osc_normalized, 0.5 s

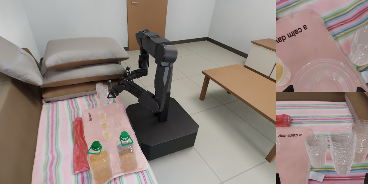R 342 -159 216, 97 0 -26, 0 -100 0, 84. L 489 -20 181, 64 -36 -68, -50 -87 0, 60. Base. Camera 674 1167 1018, -28 -77 -56, -94 35 0

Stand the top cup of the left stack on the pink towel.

[0.000, 0.000, 0.000, 0.000, 0.000, 0.000, -0.69, -0.081, 0.392, -0.377, 0.010, 0.008, 0.230, -0.15, 0.000, 0.000, 0.000]
